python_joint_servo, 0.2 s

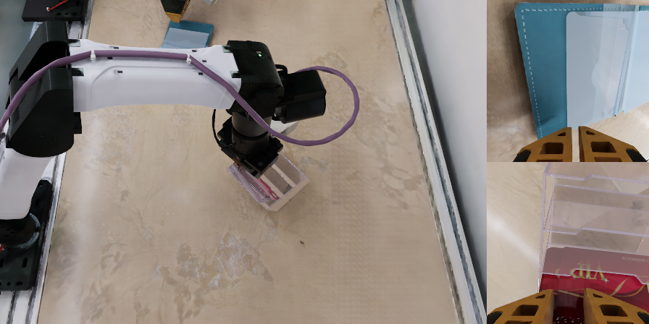R joints 13 124 105 -72 0 -34, 403 -210 82, -2 -1 -100, 73 -68 0, 18. L joints -11 98 56 -49 25 3, 255 185 39, -10 -41 -91, -22 -88 42, 0. Camera 382 -537 753, 2 44 -90, 100 -3 1
right.servo_j([0.234, 2.167, 1.840, -1.262, -0.003, -0.594])
right.gripper.move(0.018)
left.servo_j([-0.186, 1.714, 0.969, -0.850, 0.439, 0.044])
left.gripper.move(0.000)

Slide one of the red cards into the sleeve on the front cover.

right.servo_j([0.236, 2.172, 1.869, -1.287, -0.003, -0.589])
right.gripper.move(0.017)
